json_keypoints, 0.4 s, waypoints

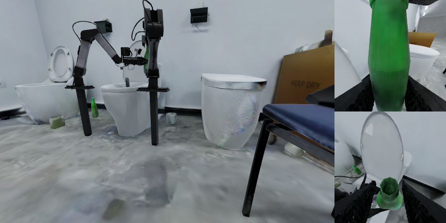R 279 -168 737, 82 42 -39, 46 -89 0, 55. L 273 -163 615, 48 -88 -3, -88 -48 0, 46. Camera -867 -641 527, 93 25 -28, 26 -97 0
{"right": {"points": [180.9, -218.8, 783.8, 262.1, -134.9, 737.2, 296.4, -202.0, 737.0]}, "left": {"points": [215.6, -58.0, 618.7, 244.0, -179.1, 614.9, 301.9, -147.5, 614.8]}}

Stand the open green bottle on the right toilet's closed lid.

{"right": {"points": [179.2, -219.8, 786.8, 273.1, -160.3, 740.5, 282.3, -178.0, 740.6]}, "left": {"points": [215.4, -58.6, 618.0, 263.1, -169.2, 614.2, 282.9, -158.4, 614.2]}}
